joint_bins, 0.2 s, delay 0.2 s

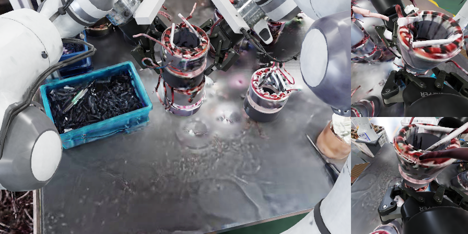R joints -8 20 -6 -111 47 104 44, 564 -262 189, -9 72 -69, 99 14 2, 88. L joints -21 52 -12 -58 -31 101 -76, 585 -181 194, -39 -52 -76, -81 59 2, 86. Camera 6 2 884, 49 -19 -85, -29 -96 4

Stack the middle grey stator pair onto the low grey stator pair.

128 131 128 125 129 133 123 225 129 125 128 117 127 136 133 220
